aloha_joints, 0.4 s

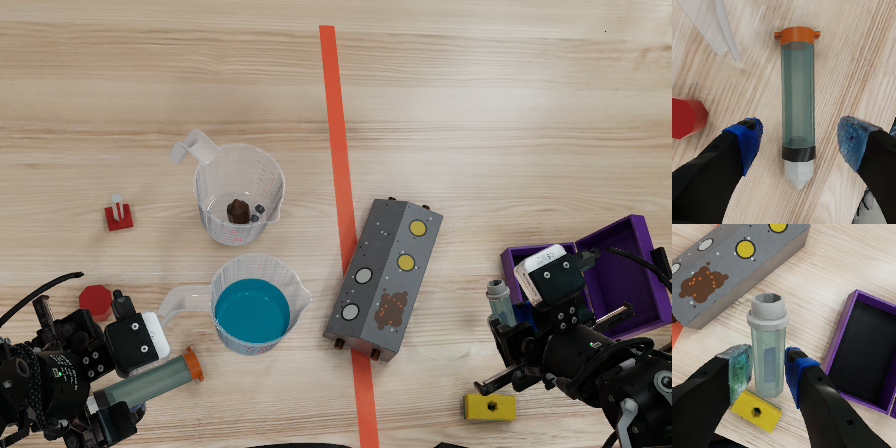R joints -20 44 -31 120 24 -21 -39, 210 -122 117, 58 20 -79, 40 -92 6, 19. L joints 0 -71 47 82 -17 -34 -8, 174 240 58, 19 -48 -85, -93 -36 -1, 48. Camera 1 202 865, 37 -20 -91, -8 -98 18
[0.007, -1.232, 0.825, 1.423, -0.302, -0.589, -0.131, 0.53, -0.345, 0.772, -0.546, 2.087, 0.418, -0.365, -0.683, 0.21]

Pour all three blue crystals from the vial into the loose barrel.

[-0.042, -1.107, 0.845, 1.336, -0.263, -0.595, -0.060, 0.53, -0.345, 0.772, -0.546, 2.087, 0.418, -0.365, -0.683, 0.00]
